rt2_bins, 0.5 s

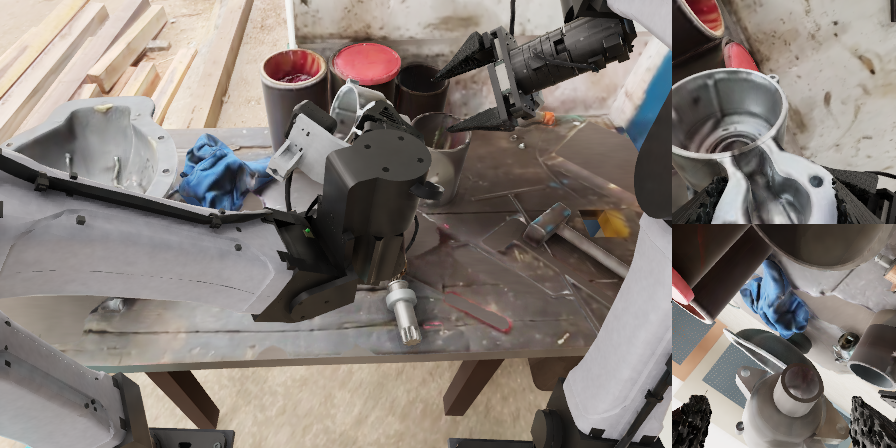R 397 -133 216, 17 78 -60, -81 -23 -53, 69. L 309 -31 246, 100 -3 -7, 5 -41 91, 48. Camera -90 -7 567, 62 3 -78, 4 -100 -1

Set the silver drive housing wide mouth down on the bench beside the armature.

0 119 133 133 142 131 126 65 128 127 127 125 128 128 243
